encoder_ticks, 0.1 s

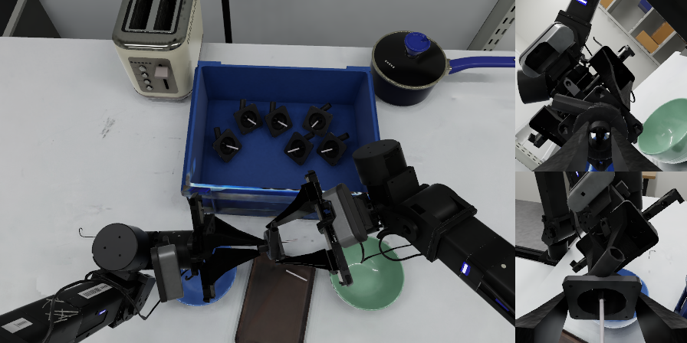R joints 32 85 67 -31 -64 -50, 216 6 189, -25 92 -30, 96 27 2, 53. L joints -22 82 21 78 64 33, 207 43 191, 1 -99 12, -68 -10 -72, 16. Camera 41 32 776, 44 1 -90, 3 -100 0
2414,3012,2807,1696,1321,1478,53,1794,2984,2284,2936,2782,2425,16

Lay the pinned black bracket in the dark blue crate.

2415,3014,2810,1697,1322,1481,13,1795,2981,2287,2925,2782,2427,40
